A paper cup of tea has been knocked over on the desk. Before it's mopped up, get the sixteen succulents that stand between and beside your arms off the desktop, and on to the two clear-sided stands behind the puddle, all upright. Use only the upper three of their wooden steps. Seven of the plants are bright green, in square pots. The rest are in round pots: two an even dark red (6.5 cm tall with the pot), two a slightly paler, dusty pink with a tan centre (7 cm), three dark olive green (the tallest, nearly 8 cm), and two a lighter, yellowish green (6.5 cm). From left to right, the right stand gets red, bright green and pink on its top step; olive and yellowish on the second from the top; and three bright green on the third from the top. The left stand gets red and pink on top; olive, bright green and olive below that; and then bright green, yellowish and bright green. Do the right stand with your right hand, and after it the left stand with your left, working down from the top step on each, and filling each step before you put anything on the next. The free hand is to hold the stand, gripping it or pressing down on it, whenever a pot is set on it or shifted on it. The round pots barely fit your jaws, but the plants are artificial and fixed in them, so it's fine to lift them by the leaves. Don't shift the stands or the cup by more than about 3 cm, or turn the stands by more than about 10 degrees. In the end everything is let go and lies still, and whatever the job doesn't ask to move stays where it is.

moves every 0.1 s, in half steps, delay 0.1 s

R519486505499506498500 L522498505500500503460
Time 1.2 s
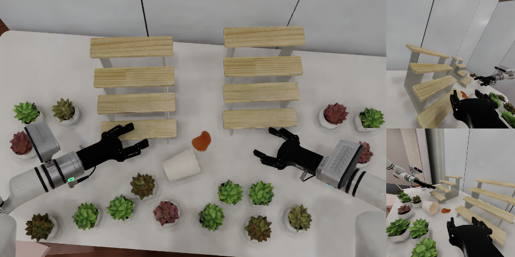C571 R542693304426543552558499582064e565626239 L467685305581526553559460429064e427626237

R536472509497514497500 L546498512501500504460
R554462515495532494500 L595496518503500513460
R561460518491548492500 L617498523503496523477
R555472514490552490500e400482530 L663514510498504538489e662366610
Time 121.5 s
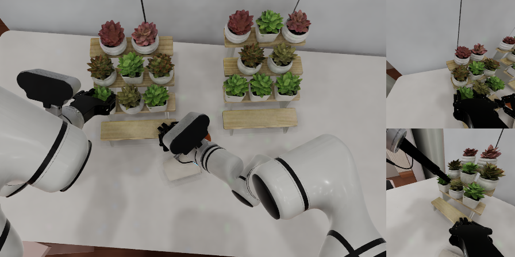C571 R479700315444563553569500572007e527594261 L445677327518571569597501474044e460575265

R510516487 L498500501500500500513
R510516487
R510516487
R510516487 L497498503
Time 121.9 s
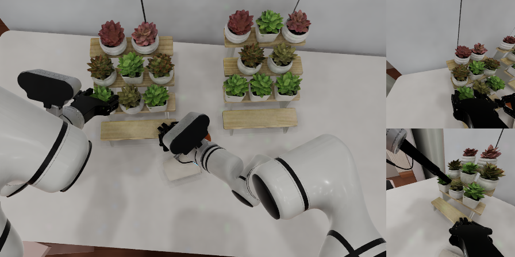C571 R479700315444563553569500572007e527594261 L445678327518571568596501474057e460575265

R510516487
R510516487
R510516487
R510516487
R510516487
R510516487
R511488488 L496484485
R513460487 L492468471
R528434480500500497540 L489446455500500500507
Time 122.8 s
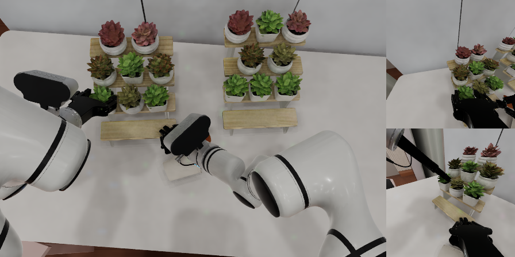C571 R481698312446566551569501572007e526589262 L443675324518571568597500474057e460573265

R543422470503500500540 L487432443500500500507
R542444469501500502540e520448518 L489442455
R529458479503500500526e523466515 L495456468
R518480490500502500514 L500478484
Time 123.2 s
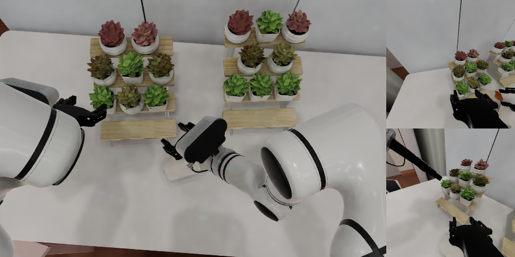C571 R488687305445566552569500573060e527579265 L441663314518571568597500474063e461566264

R506492501500502500505 L502494496
hold
hold
hold
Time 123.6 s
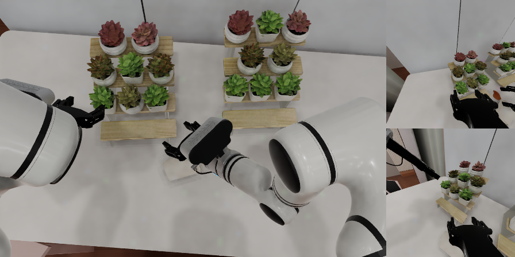C571 R489686305446566552569500572063e528577266 L441662314518571569597500474063e461565264

hold
hold
hold
hold
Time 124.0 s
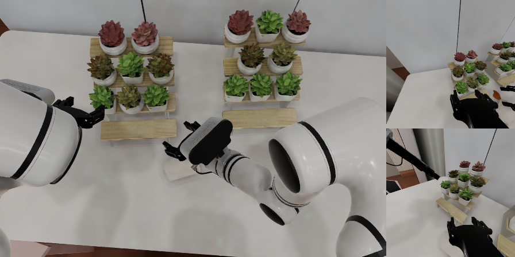C571 R489686305446566552569500572063e528577265 L441662314518571569597500474063e461565264

hold
hold
hold
hold
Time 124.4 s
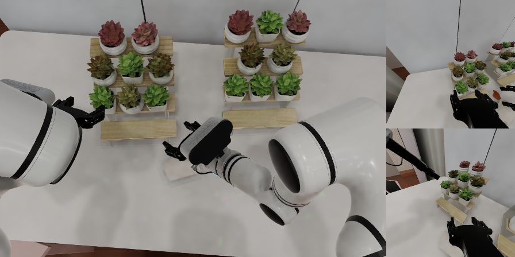C571 R489686305446566552569500572063e528577265 L441662314518571568597500474063e461565264

hold
hold
hold
hold
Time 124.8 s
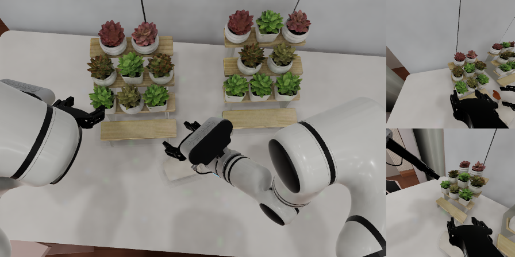C571 R489686305446566552569500572063e528577265 L441662314518571568597500474063e461565264

done
